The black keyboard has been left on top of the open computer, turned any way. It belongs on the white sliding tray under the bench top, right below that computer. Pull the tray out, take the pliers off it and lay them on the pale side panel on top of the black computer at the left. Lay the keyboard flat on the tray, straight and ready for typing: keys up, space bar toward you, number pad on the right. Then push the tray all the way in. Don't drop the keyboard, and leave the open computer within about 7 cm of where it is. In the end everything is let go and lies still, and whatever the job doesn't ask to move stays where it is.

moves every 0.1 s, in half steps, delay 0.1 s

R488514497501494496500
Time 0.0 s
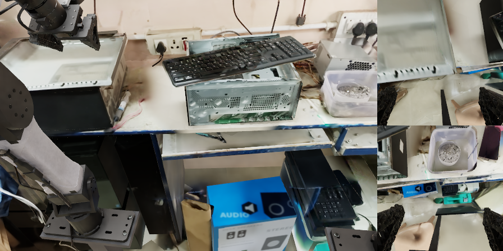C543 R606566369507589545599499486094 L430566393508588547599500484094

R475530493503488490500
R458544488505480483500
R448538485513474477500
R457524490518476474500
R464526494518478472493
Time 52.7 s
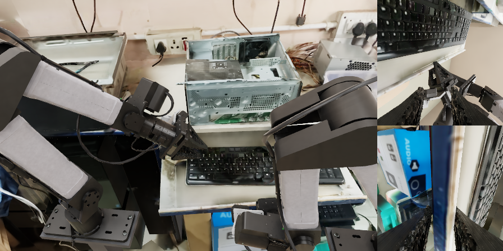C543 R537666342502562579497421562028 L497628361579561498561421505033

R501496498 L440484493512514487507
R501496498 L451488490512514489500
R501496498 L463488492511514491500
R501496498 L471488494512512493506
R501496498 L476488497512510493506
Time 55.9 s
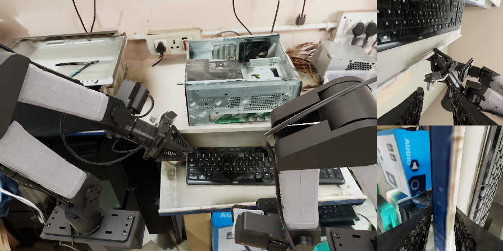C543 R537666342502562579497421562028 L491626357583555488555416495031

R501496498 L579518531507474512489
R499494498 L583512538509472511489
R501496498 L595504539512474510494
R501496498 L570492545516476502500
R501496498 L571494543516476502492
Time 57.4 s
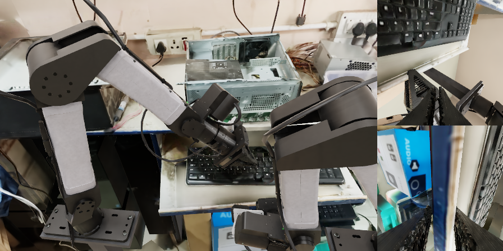C543 R537666342502562579497421562028 L533635355571570494570428501005

R501494498 L567512515510484503500
R501494498 L562516515510482503496
R501496498 L564522516509480507500
R501496498 L578532512508480508500
R501496498 L556526508508484508500
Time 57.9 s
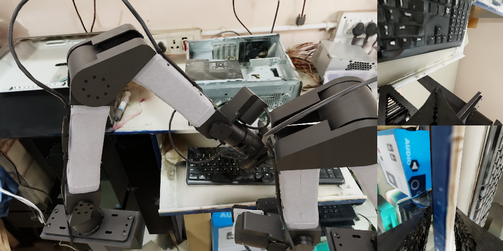C543 R537666342502562579497421562028 L548638355570571496571430501000

R501494498 L552530506506484508500
R501496498 L556534509507482510500
R501496498 L573542508507482510500
R501494498 L551534504508484508500
R501496498 L549534503507484510500
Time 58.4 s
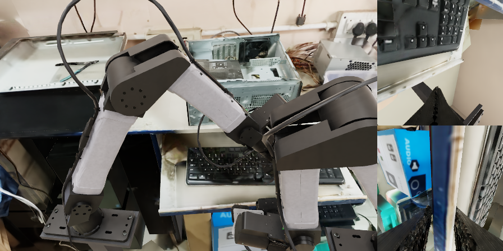C543 R537666342502562579497421562028 L562643353568574497574432502000

R501496498 L552538506507482512500
R501494498 L569540507507482510500
R501496498 L568548501507484512500
R501496498 L557552497506484514500
R501494498 L547552503506484514500
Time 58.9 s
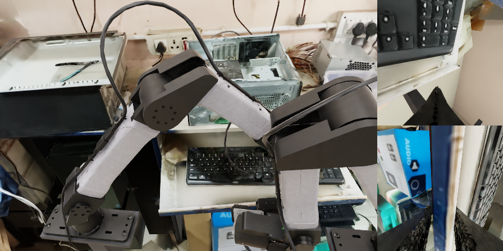C543 R537666342502562579497421562028 L576648351565576498576435503000

R499494498 L525542507507484512500
R501496498 L512546510507484510500
R501496498 L503548511508484508500
R501496498 L505548512509486507500
R499494498 L503540511509488505500
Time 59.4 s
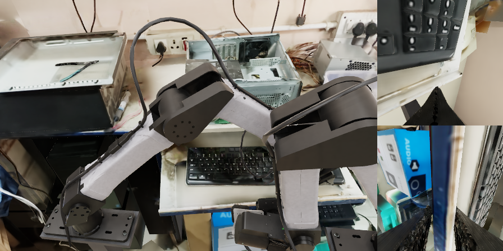C543 R537666342502562579497421562028 L582654350562579499579438506000

R501494498 L503532511510488503500
R501496498 L505526512510488501500
R501496498 L507528512510488501500
R501496498 L506530514510488501500
R501494498 L506530514511488499500
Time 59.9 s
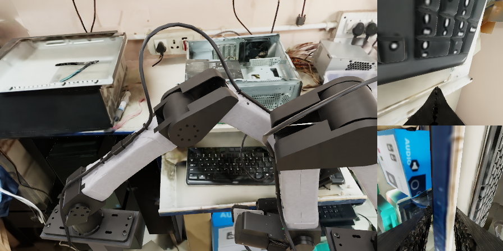C543 R537666342502562579497421562028 L581659350560580499580440506000

R501494498 L506526514511488499500
R501496498 L510518515511488497500
R501496498 L511512513512488495500
R501496498 L513508514512488495500
R499494498 L513506514510488494500
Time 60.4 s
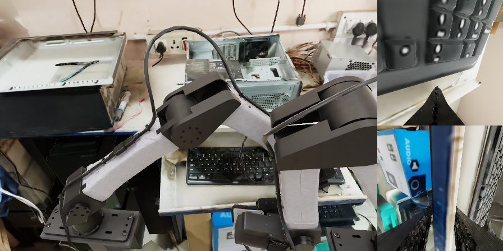C543 R537666342502562579497421562028 L581662350558581499581442506000

R501494498 L513508514510488494500
R501496498 L509508513509490496500
R501496498 L506506510509492498500
R501494498 L504502509506496500500
R501496498 L502500507
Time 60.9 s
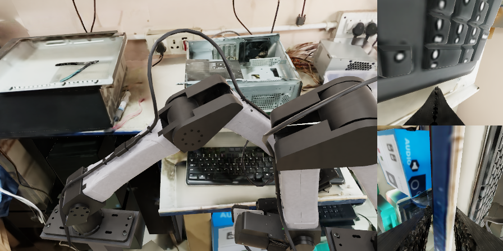C543 R537666342502562579497421562028 L582663351560580504580440507000

R501496498 L501500504
R499494498
R501496498
R501496498
R499494498
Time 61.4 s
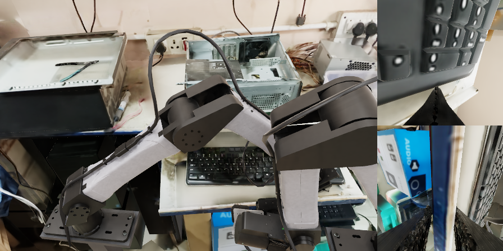C543 R537666342502562579497421562028 L582663352560580506579440507000

R499494498
R501496498
R501496498
R501496498 L496500505
R501494498 L497500512
R501494498 L496498520
R501496498 L494498527
R501496498 L490502537
R501496498 L486504542
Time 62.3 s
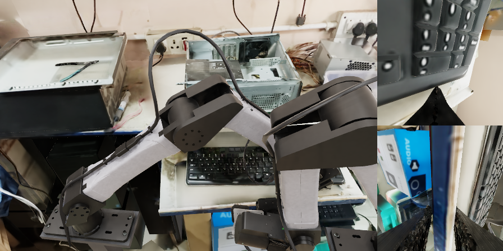C543 R537666342502562579497421562028 L583662353561579506579439506000

R501494498 L485506552
R501494498 L486506558
R501496498 L484508558
R501496498 L481512546501496504500
R501496498 L482514526
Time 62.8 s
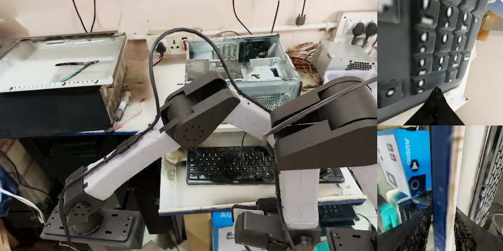C543 R537666342502562579497421562028 L584660359562578505578438507000

R501494498 L483514524500500506500
R501494498 L481514530500498506500
R501496498 L481514536500498506500
R501496498 L481514536500498506500
R501494498 L481514536500496506500
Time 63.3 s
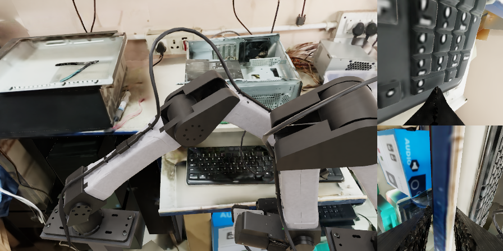C543 R537666342502562579497421562028 L584660360562578503578438506000

R499494498 L481514536501496504500
R501496498 L481514536503494505500
R501496498 L481514536503494505500
R499494498 L481514536503494505500
R501496498 L482514534503494505500
